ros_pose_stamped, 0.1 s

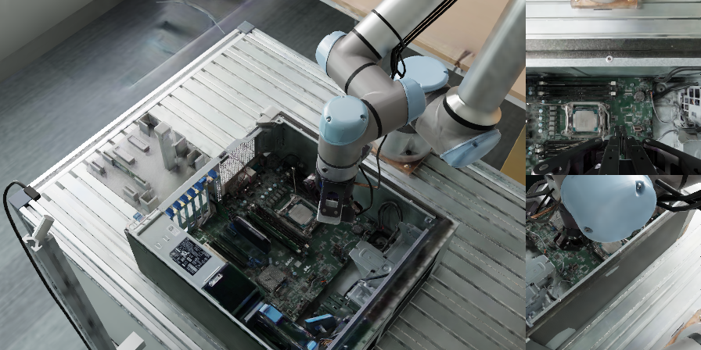R 339 31 96, 0 1 -100, 1 100 1, 0. Camera 923 356 1153, -44 -38 -81, -65 76 0
pose: {position: {x: 0.3386, y: 0.0308, z: 0.0958}, orientation: {x: 0.006, y: 1.000, z: 0.003, w: 0.000}}
gripper: {position: 0.0002}

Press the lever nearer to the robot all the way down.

pose: {position: {x: 0.3390, y: 0.0215, z: 0.0997}, orientation: {x: 0.007, y: 1.000, z: 0.003, w: 0.001}}
